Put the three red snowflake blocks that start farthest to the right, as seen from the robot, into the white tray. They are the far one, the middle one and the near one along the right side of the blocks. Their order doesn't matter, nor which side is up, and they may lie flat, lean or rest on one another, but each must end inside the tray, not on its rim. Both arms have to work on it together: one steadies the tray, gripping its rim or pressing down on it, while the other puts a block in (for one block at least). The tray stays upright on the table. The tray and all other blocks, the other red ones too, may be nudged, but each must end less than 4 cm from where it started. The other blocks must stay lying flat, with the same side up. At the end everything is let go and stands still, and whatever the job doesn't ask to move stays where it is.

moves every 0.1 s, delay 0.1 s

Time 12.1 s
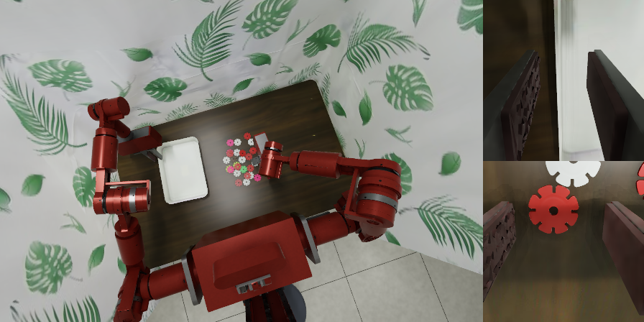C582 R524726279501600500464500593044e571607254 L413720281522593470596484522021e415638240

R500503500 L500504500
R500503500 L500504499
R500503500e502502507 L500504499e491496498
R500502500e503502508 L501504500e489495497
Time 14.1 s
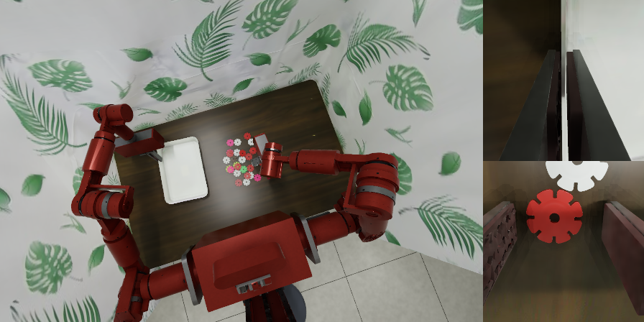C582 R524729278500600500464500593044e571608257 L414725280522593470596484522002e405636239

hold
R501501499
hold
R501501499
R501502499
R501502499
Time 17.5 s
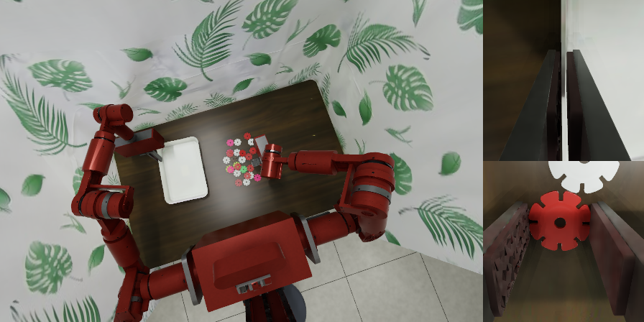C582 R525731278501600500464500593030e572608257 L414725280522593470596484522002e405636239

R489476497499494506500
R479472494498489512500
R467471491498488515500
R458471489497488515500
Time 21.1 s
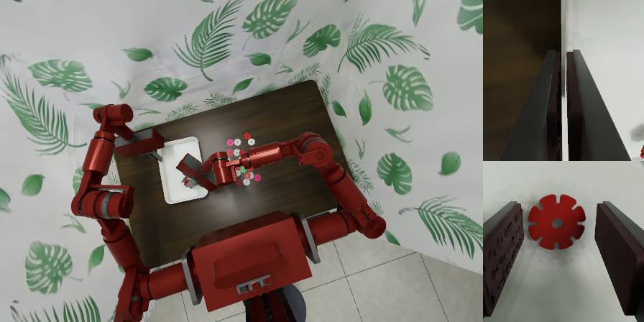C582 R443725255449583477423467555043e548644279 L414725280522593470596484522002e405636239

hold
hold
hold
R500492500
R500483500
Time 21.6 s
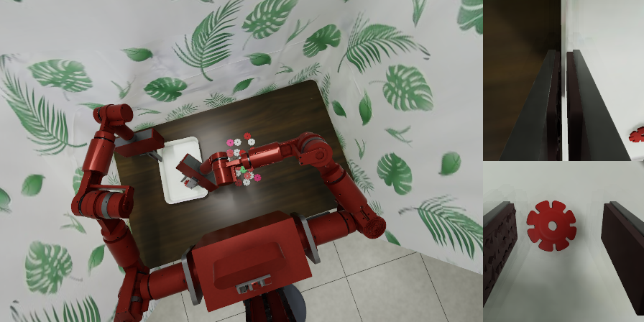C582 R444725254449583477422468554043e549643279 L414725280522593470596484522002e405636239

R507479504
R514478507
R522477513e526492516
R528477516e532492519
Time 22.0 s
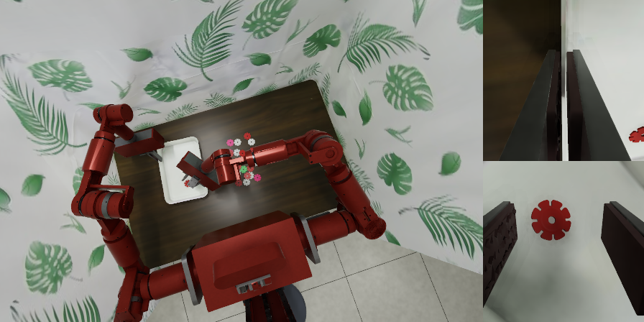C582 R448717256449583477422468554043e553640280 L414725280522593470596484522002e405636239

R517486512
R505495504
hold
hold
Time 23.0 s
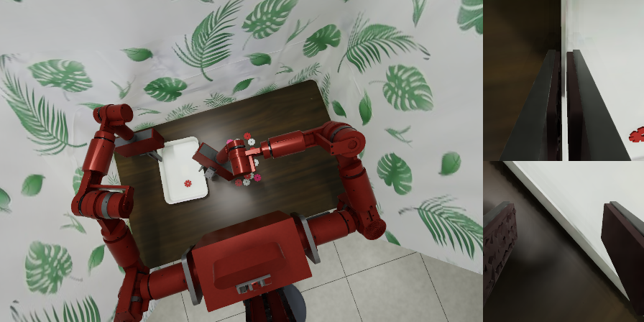C582 R470720270463592485416473546043e564635284 L414725280522593470596484522002e405636239

R630523565515493468500e533477497
R589509540508497479500e523485497
R536501515502499492500e510494499
R507500503
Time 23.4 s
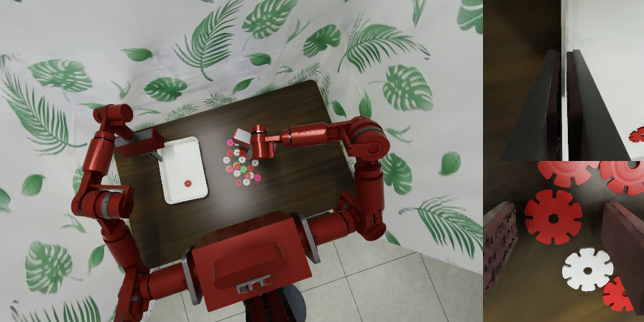C582 R514729292501600500407500537043e576627284 L414725280522593470596484522002e405636239

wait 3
R500501499
R499501499
R499501499
R499501498
R499502498
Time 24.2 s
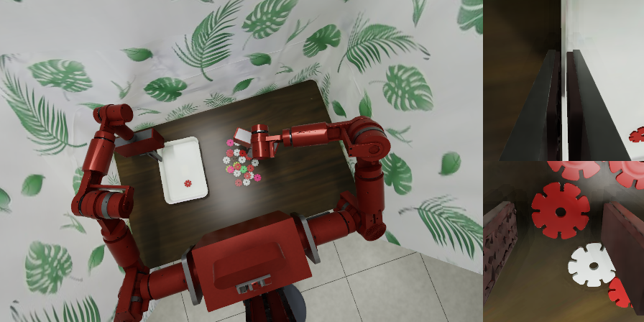C582 R514729292500600500407500536043e576626284 L414725280522593470596484522002e405636239

R499502498
R499502498
R499501499
R499501500
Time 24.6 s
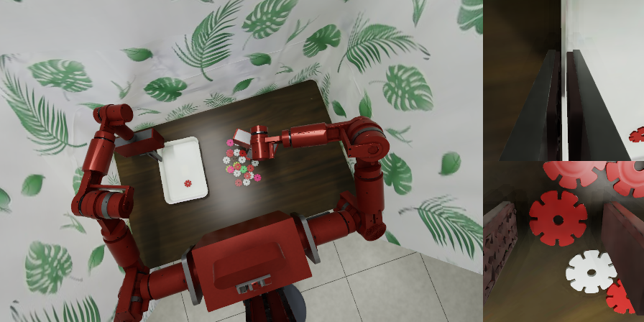C582 R514730291500600500407500536043e575627284 L414725280522593470596484522002e405636239

R499502500e501506505
R500502500e501506506
R500502499
R500502500
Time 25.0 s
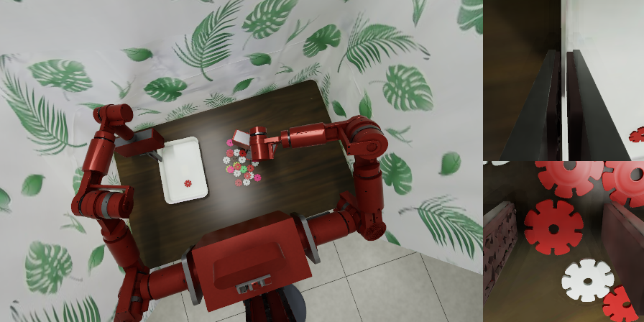C582 R513731291500600500407500535043e575628285 L414725280522593470596484522002e405636239

R500502500
R500502500
R500502500
R500502500
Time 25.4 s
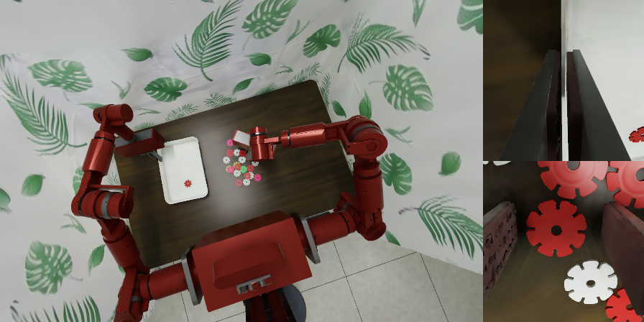C582 R513731291500600500406500535043e575628285 L414725280522593470596484522002e405636239

R500502500
R500503500
R500503500e500506505
R500500500
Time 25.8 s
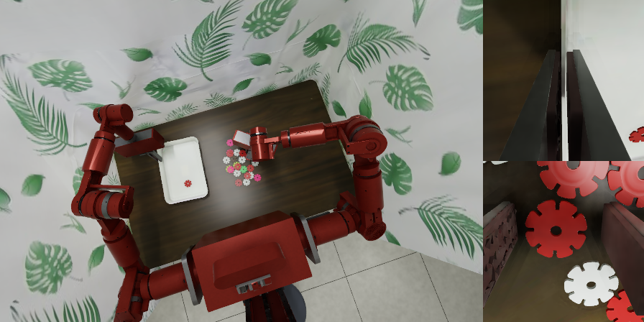C582 R513732291500600500407500536042e575629285 L414725280522593470596484522002e405636239

hold
hold
hold
R500500500500500500481
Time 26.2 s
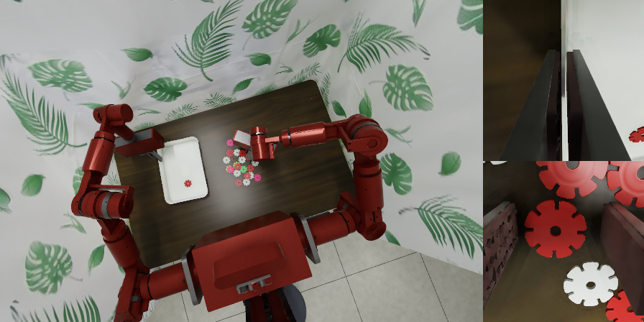C582 R513732291500600500407500536042e576630286 L414725280522593470596484522002e405636239

R500500500500500500481
R500500500500500500492
R500500500500500500494
R500500500500500500494
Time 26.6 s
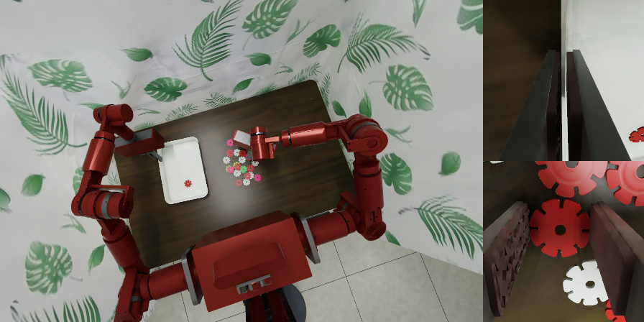C582 R513732291500600500407500536030e576629286 L414725280522593470596484522002e405636239

R500500499500500500494
R500492500500500500504
R500483500
R489476496499495507500
R479472492498491514500
R468470489498490516500
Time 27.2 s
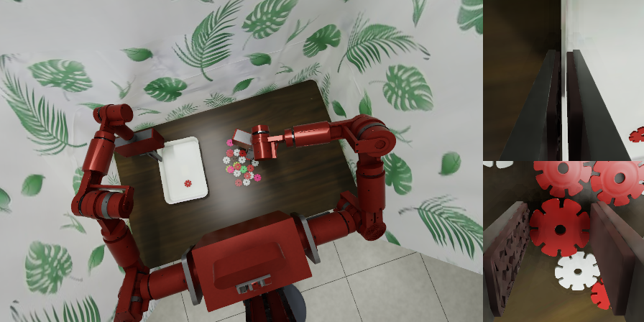C582 R510725290494600499405495531030e578628286 L414725280522593470596484522002e405636239

R460470485498489516500
R458471483497489516500
R458471483497490515500
R476483491498494509500
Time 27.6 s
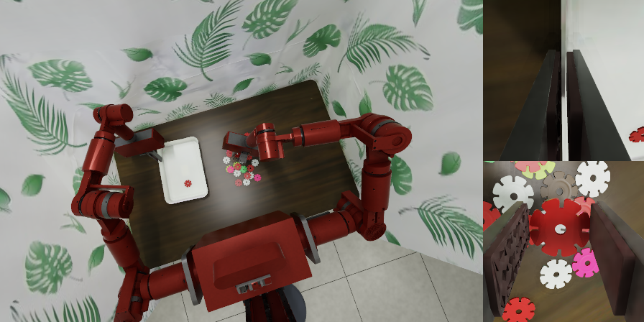C582 R495713283472596493405474516030e583627287 L414725280522593470596484522002e405636239

R493495497499498502500
hold
hold
hold
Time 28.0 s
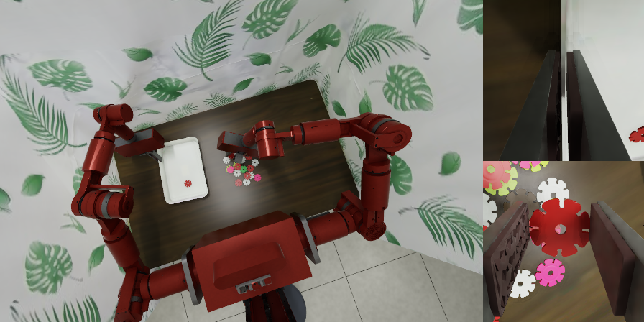C582 R490709282467594491406469513030e581629287 L414725280522593470596484522002e405636239

hold
R488501498500499502500e493504501
R458503492499497506500e473519505
R426506483498496510500e451537507
R409510472495496512500e438551503
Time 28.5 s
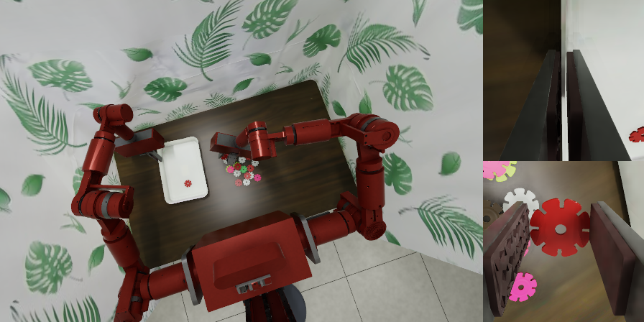C582 R474711279460591488408461510030e572637288 L414725280522593470596484522002e405636239

R410512464492497512500e438555496
R427512465491499510500e449549490
R456508475493500506500e469532491
R483504489497500502500e488513495
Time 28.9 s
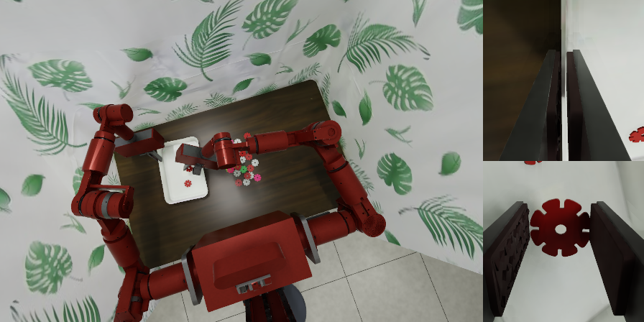C582 R443715266448582477415450514030e553653287 L414725280522593470596484522002e405636239

R497501497
hold
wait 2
R499506499
R498512499
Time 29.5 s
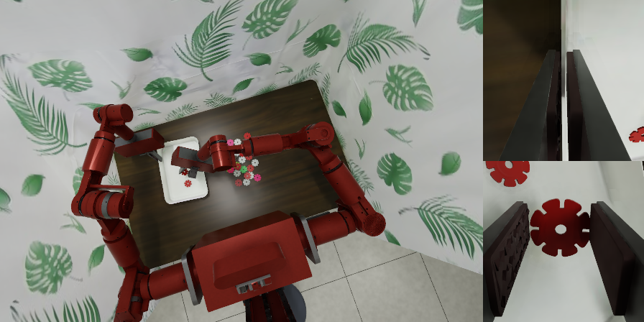C582 R442715265448582477415450514030e550656286 L414725280522593470596484522002e405636239

R498514499
R497514499
R498511499
R498511499
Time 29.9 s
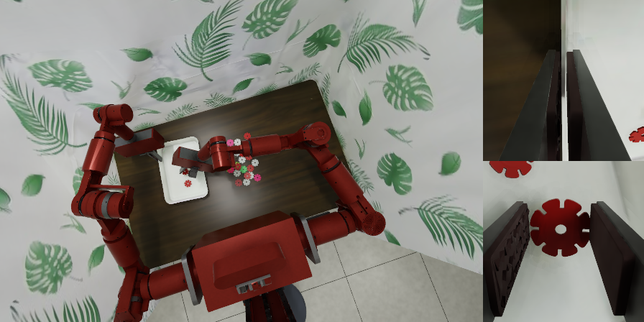C582 R442721266448582478415450514030e549659287 L414725280522593470596484522002e405636239

R498513499
R498511499e498512502
R499505500499500500514e499509502
R500501499499500500513
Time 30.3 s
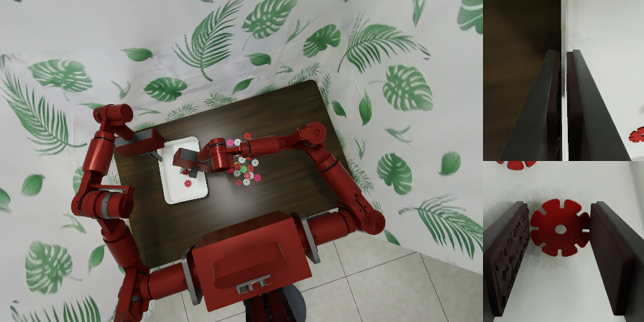C582 R441725266447582478415449514036e549662287 L414725280522593470596484522002e405636239

R500500499500500500506
hold
hold
hold
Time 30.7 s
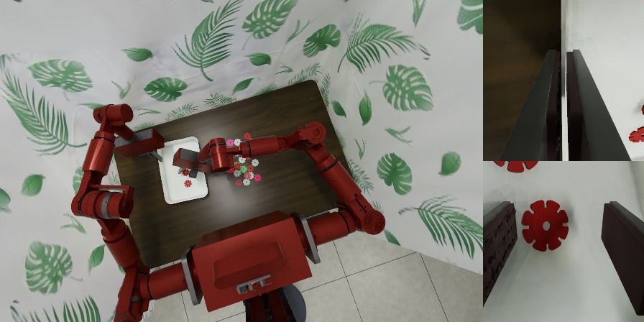C582 R441725266447582478415449514043e549662287 L414725280522593470596484522002e405636239

R500491500
R500483500
R507478504502499497500
R514478509504497494500
R521477514505497492500
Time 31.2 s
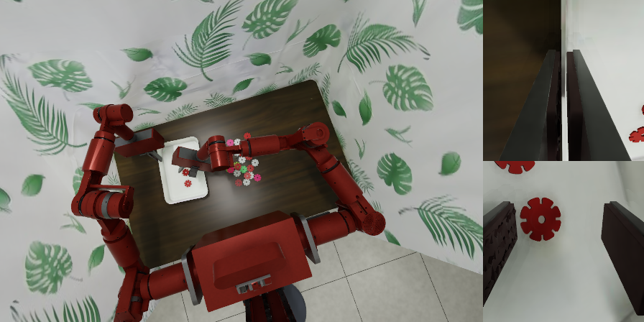C582 R444717268452585479412453511043e549657286 L414725280522593470596484522002e405636239

R527477517505497492500
R517487511502498496500
R504496503
hold
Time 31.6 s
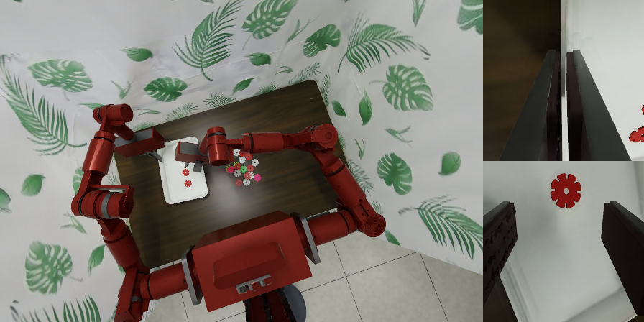C582 R451711271459589480409459507043e549651284 L414725280522593470596484522002e405636239

hold
hold
R514507513504499497500e506498504
R551523544511495489500e522494515
R594537574516491480500e540491524
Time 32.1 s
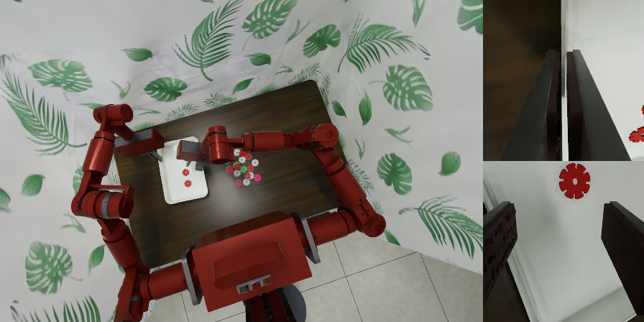C582 R460716278465593485406465500043e555650287 L414725280522593470596484522002e405636239

R622539583516490474500e551490526
R622531570512492474500e549491522
R586518543506495482500e534495513
R535507516502498493500e515498505
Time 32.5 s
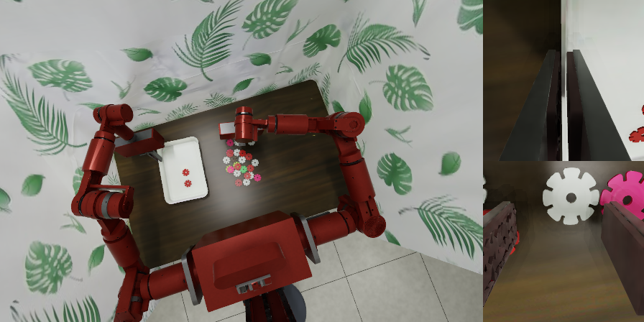C582 R506729308500600500401500486043e570648295 L414725280522593470596484522002e405636239

R506501502
hold
hold
hold
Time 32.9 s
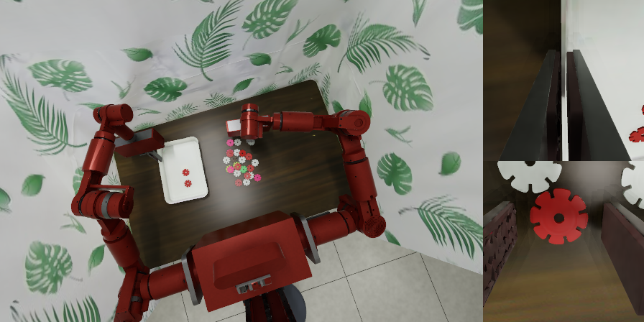C582 R507729308501600501401501485043e573647296 L414725280522593470596484522002e405636239

R500501500
R500502500
hold
R500502500
R500503500
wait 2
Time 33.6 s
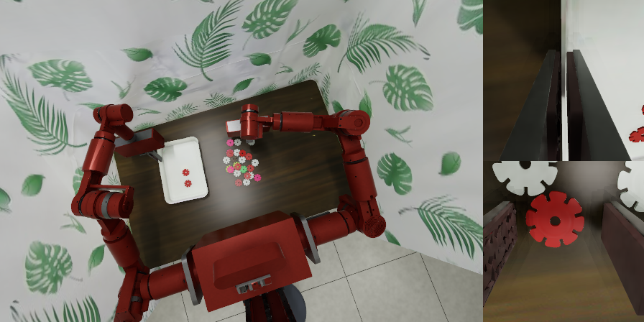C582 R507730308500600501401501484043e573647296 L414725280522593470596484522002e405636239

R500502500
R500502500
R500502500
R500502501
R500503500
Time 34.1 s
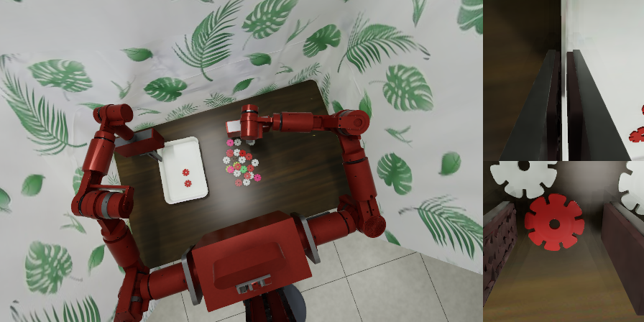C582 R507730307500600500401501485043e573648296 L414725280522593470596484522002e405636239

R500502500
R500502500
R500502500
R500502500
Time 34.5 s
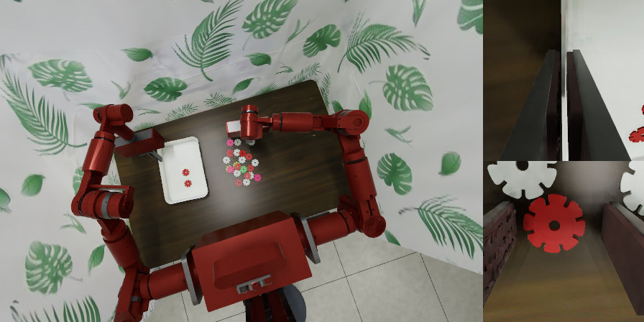C582 R507731307500600500401500485043e573648296 L414725280522593470596484522002e405636239

R500502500
R500503500
R500502500
R500500500
hold
R500500500
R501499500
R501498500
hold
R500500500500500500481
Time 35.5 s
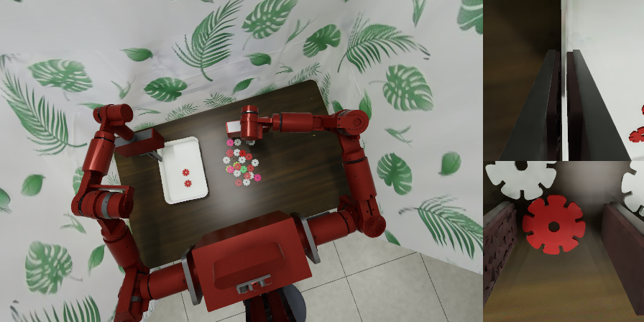C582 R507732308500600501401500485043e573648296 L414725280522593470596484522002e405636239

R500500500500500500481
R500500500500500500492
R500500500500500500494
R500500500500500500494
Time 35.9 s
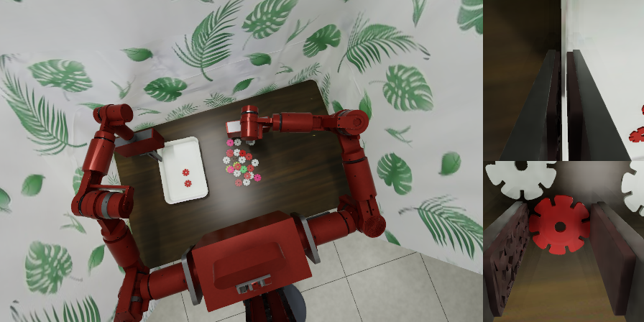C582 R507732308500600501401500485030e573648296 L414725280522593470596484522002e405636239

R500500500500500500494
R500491500500500500504
R500483500
R490476495499496507500
R480472491498491514500
R469470486498490517500
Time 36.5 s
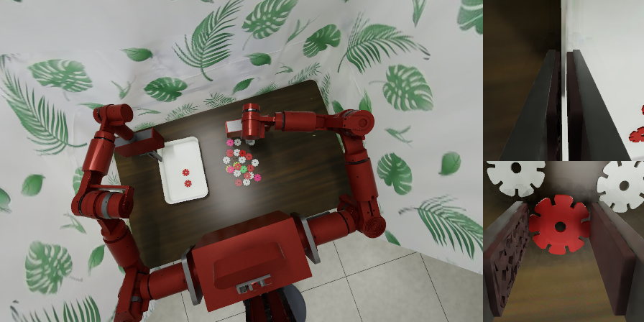C582 R503723305491600499403491478030e575645296 L414725280522593470596484522002e405636239

R461471483498491517500
R459471481498491517500
R459471481499491516500
R476483488499495509500
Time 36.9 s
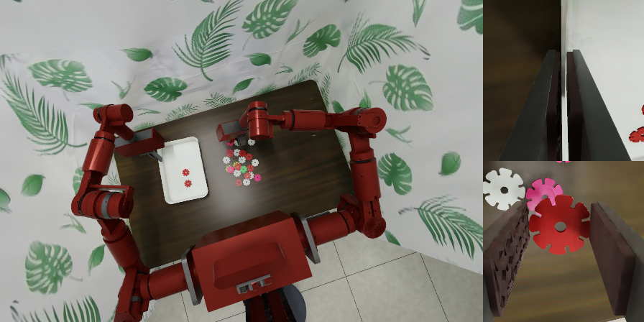C582 R488712299470595495410470467030e578644296 L414725280522593470596484522002e405636239

R494495497
hold
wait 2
R486503497502497502500e492504499
R451509489506491508500e471513496
